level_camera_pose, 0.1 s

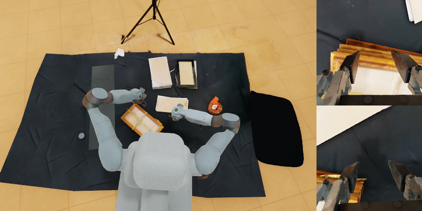R 164 1306 298, -1 100 7, 88 4 -48, 52. L -135 1305 433, 8 100 5, 87 -5 -49, 53. Camera 1450, 2 95 31, 100 -2 0
R541826324499600507588504452052 L466826358508600505587495451053

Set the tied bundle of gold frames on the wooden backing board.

R536826320500600507586504449053 L462827356508600505586496449053
